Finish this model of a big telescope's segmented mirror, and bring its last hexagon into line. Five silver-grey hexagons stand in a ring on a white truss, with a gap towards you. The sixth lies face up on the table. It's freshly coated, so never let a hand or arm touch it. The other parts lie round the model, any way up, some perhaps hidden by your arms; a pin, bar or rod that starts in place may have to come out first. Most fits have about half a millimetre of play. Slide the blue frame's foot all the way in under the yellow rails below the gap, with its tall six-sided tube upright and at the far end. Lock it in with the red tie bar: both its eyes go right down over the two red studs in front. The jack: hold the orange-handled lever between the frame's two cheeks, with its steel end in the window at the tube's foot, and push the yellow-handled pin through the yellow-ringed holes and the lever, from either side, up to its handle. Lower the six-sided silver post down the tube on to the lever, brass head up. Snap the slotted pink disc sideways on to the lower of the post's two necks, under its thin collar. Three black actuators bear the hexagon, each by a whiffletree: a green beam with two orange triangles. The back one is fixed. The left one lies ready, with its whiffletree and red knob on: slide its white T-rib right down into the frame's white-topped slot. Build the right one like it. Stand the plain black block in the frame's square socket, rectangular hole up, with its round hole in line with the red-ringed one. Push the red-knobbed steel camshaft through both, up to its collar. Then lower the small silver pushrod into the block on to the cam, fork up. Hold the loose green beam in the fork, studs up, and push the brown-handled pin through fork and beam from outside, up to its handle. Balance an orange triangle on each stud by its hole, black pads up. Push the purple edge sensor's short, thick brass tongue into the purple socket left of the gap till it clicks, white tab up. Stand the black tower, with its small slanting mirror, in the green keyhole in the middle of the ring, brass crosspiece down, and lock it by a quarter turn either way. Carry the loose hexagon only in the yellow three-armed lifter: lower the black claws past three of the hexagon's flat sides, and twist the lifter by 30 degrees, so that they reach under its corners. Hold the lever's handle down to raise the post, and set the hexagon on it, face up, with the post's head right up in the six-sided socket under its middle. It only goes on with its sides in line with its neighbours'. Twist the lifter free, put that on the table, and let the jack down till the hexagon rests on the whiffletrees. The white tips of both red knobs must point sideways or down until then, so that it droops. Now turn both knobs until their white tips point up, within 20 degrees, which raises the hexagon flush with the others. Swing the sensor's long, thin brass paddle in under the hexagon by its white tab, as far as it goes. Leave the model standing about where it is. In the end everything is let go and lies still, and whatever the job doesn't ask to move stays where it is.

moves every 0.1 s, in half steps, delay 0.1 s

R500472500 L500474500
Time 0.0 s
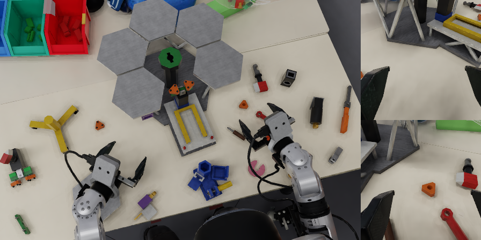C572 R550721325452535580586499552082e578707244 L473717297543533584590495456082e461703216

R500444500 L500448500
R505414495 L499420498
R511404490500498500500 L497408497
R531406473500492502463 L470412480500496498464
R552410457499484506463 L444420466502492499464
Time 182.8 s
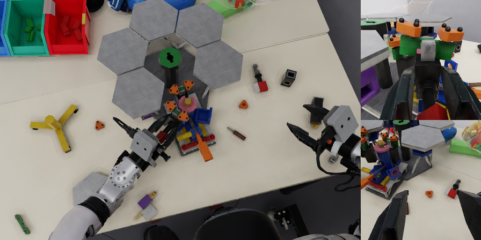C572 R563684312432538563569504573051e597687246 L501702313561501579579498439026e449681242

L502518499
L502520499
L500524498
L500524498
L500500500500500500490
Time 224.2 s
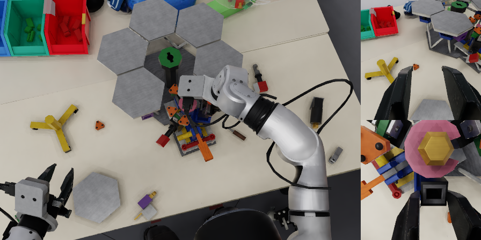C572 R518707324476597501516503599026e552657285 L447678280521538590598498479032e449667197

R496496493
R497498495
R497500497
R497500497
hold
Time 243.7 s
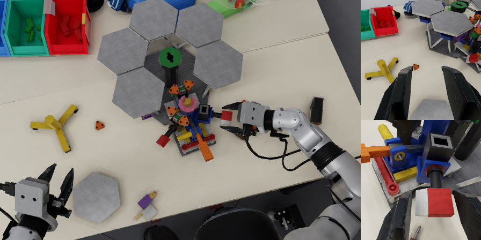C572 R526715321415549519513486598040e587682269 L447678280521538590598498479032e449667197

hold
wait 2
R517492496
R535482490
R543478484500496498500
R538478478503494497500
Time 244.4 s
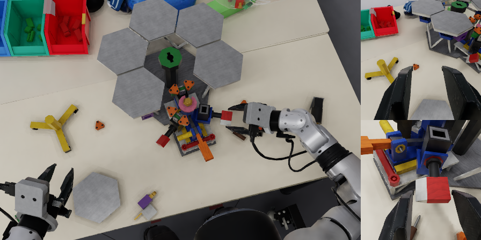C572 R532714320416551519513485598040e590679266 L447678280521538590598498479032e449667197

R538488470507488487488
R542494463511482480488
R546502462514478475493
R551508461516476469500
R552510463516476467500
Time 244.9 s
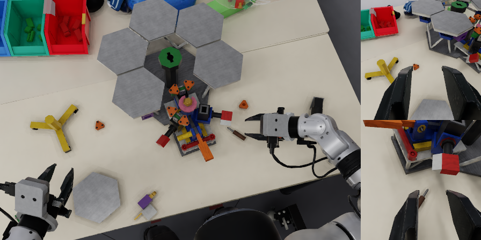C572 R542713313423563514499477597028e595671261 L447678280521538590598498479032e449667197

R551510467516478467500
R550510471516480467500
R552512473517480465500
R551512475517480465500
R551512477517482465500
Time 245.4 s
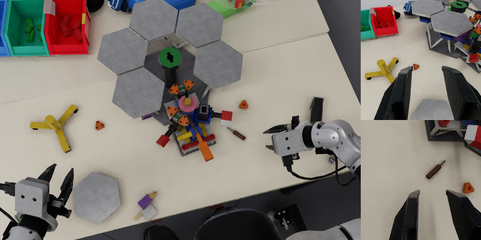C572 R553714306440579512476468592028e597661257 L447678280521538590598498479032e449667197

R551514477515484463500
R553516478515484463500
R553518478515486463500
R553516478513486462500
R553516478514488460500
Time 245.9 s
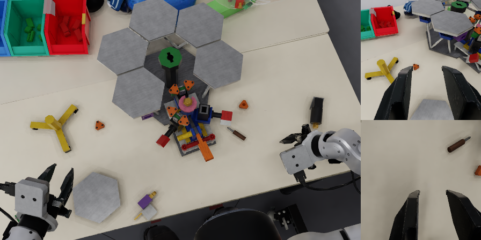C572 R563715302463591517456466583028e596651253 L447678280521538590598498479032e449667197

R555518478514490460500
R557518479514492460500
R557518479514492460500
R559518479514492458500
R559518479512494458500
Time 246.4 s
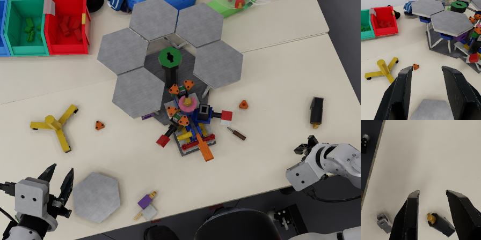C572 R573717298488596526439472574028e593642251 L447678280521538590598498479032e449667197

R558516483513494456500
R558514483515494456500
R559512488515494456500e509510496
R558510489515496456500e515518497
R544510490510498469500
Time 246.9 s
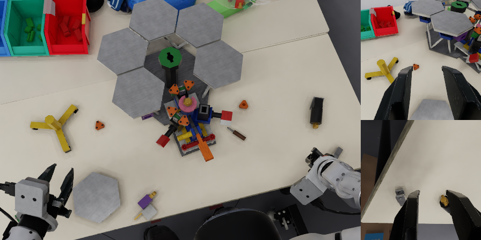C572 R582719296513591538428482567028e592641251 L447678280521538590598498479032e449667197

R543512486505500470500
R537510491507498473500
R536510494507498473500
R528506496507500481500
R526506496504500483500
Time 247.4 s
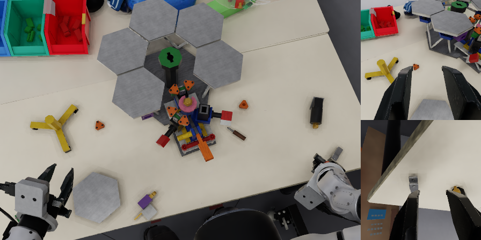C572 R588720295529585544424492565028e594646252 L447678280521538590598498479032e449667197

R526506494505500481500
R528508494505498479500
R528508496506498477500
R526506496505498481500
R519504496503500488500
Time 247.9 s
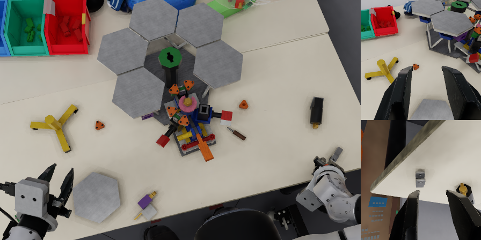C572 R590722295537580548422498563028e596650252 L447678280521538590598498479032e449667197

R515502496500502492500
R513506491497502495500
R512504493
R510504492
R510504492
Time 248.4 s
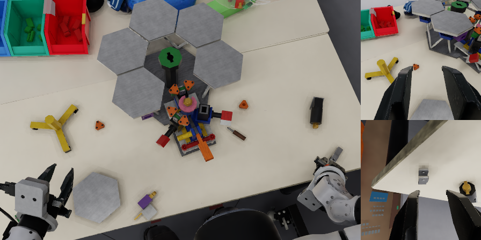C572 R592722295539578548423500563028e597651252 L447678280521538590598498479032e449667197

R507502496
R503502497
hold
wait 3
R506514508502502500500
R511524513504502501500
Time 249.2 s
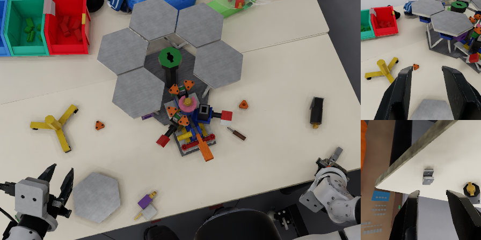C572 R593723295540578548423499564028e597653252 L447678280521538590598498479032e449667197

R515526514504502499500
R512514511
R510512509
R508514508
R508514510
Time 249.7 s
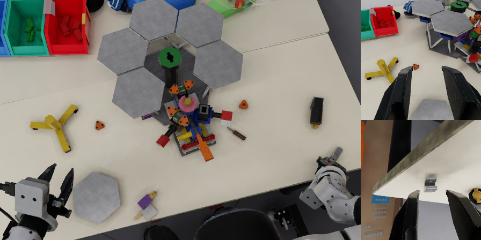C572 R595727296541577549424499565028e599657252 L447678280521538590598498479032e449667197

R506510510
R506510510
R503512511502500500500
R505512512
R504506509502500499472
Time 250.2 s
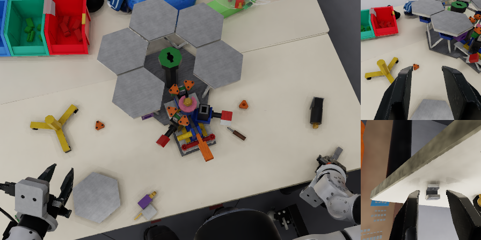C572 R596730298541577549424499565028e599660252 L447678280521538590598498479032e449667197

R501502504502500500472
R497498503502500500486
R500498502500500500487
R500500502500500500487
R498500501500500500487
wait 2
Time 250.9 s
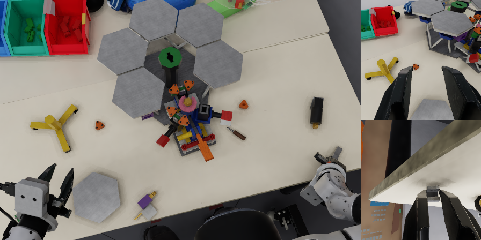C572 R597730298541577549424499565013e599660252 L447678280521538590598498479032e449667197

hold
hold
R497476503
R495454503
R474434506494508515490
R451430509489514528490
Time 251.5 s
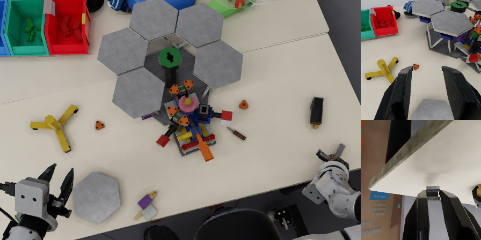C572 R596722300541576550424499565013e597654252 L447678280521538590598498479032e449667197

R434428511485520537490
R426436507480522540490
R424438506480522540490
R428438509480522538490
R431438514482522539490
